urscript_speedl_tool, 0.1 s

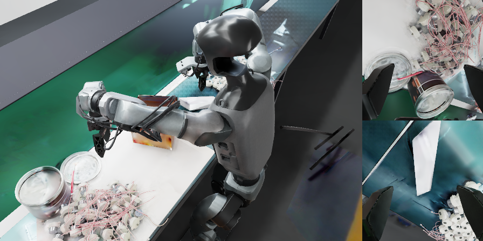R 76 700 844, 1 100 0, -13 0 99, 72. L -226 657 495, 4 92 -39, 7 -39 -92, 81. Camera 833, 0 74 67, 100 0 0

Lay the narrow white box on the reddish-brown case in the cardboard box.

speedl(in_tool([0.000, 0.001, 0.054, 0.00, 0.00, 0.00]), a=5) # right
rq_move(29) # right
speedl(in_tool([0.000, 0.000, 0.000, 0.00, 0.00, 0.00]), a=5) # left
rq_move(1) # left
